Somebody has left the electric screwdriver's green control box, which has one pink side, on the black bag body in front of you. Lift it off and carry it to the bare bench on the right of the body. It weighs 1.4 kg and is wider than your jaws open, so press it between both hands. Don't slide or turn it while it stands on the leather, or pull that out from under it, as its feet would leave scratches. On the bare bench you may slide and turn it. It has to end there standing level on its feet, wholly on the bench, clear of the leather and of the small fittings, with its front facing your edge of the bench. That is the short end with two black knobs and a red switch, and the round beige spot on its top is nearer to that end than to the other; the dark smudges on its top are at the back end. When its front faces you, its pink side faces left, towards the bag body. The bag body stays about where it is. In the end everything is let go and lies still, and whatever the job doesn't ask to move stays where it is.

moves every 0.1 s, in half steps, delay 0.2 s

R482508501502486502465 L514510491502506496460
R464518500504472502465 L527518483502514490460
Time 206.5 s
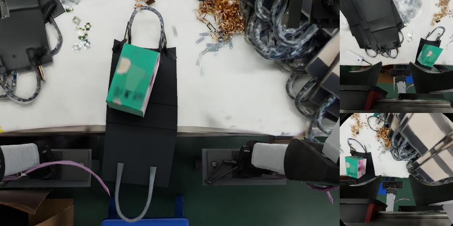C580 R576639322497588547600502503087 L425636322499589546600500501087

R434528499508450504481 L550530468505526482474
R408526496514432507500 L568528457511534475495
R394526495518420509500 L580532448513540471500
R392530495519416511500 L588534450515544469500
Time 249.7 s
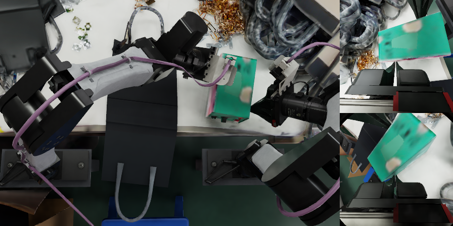C580 R565696289432564535569540561004 L542695312583555494474528408003

R577460524504492468518 L469484391504514494500
R577458528503492470528 L483488405502512496500
R578456530501492470518 L490494424500506498500
R572456533499494474528 L502496460
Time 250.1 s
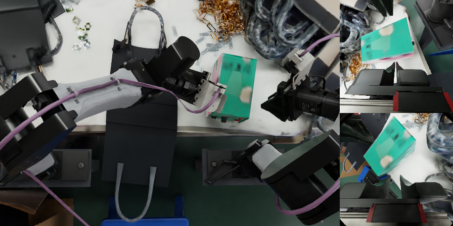C580 R574690293439569539573529562033 L538695296583555487466529410003

R566456535499494474518 L507496480
R554462531497496478525 L512494491
R545468528495496482515 L518492491
R531476521493496486516 L520492495
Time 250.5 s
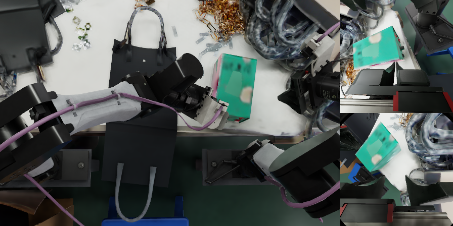C580 R585683300448575541575517564067 L540695289582555485464529411003

R525482517494498490508 L524490497
R516488507494498492505 L520490499
R512494503494498494500 L514488501
R508496502494498496500 L510488502
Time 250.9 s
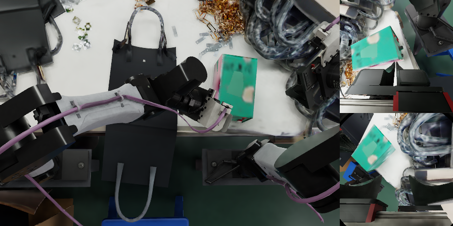C580 R590679304452578541576512564086 L541696288582556485465529411003

R508496502494498496500 L510488502
R508496502494496496500 L510488502
R508496502494496496500 L510488502
R506498502496498496500 L510490502
R504500500 L508490502
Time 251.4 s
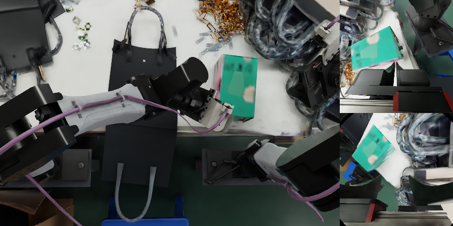C580 R590679304452579540575513564086 L542696288582556486465528411003

L504494502
L502496502
hold
hold
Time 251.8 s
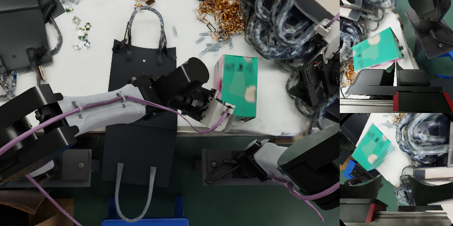C580 R591678304453580538575513565086 L543695288583555486466529411003

hold
L490496502502498500500
L480494503
L456486506502492500511
L434478509502488500511
L403464515500482500526
L381466526498478504520
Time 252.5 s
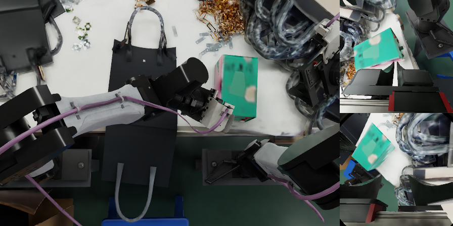C580 R591678304453580538575513565086 L542693288583553487466530411010

L363462533496476506530
L362454535496478506520
L366444535498482504530
L371440532498486502520
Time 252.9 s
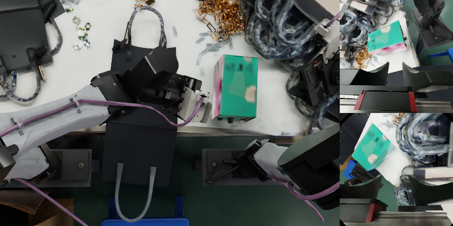C580 R591678304453580538575513565086 L526683293585553497478531408047

L391444529500490500527
L415438528504494498516
L453452514506502496509
L478474501504506496500
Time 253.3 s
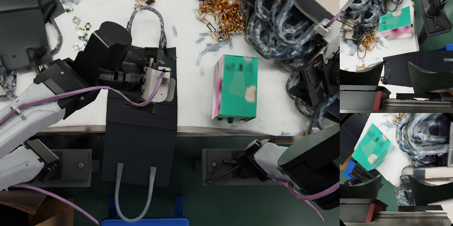C580 R591678304453580538575513565086 L505673300583556506489528405082

L490496490500506498500
L490504490
L488504493
L488504493
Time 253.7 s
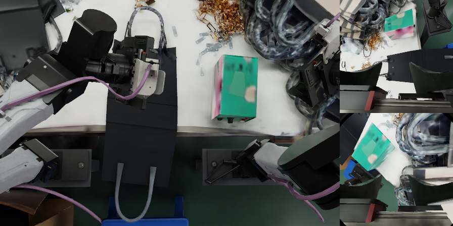C580 R591678304453580538575513565086 L503668302584554507489531406087

L490502492
L494502494
L496504496
L496508496
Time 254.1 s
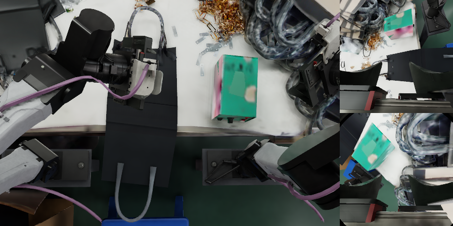C580 R591678304453580538575513565086 L502668302584554507488530405087

L496508496
L498508496
L498508498
L498508498
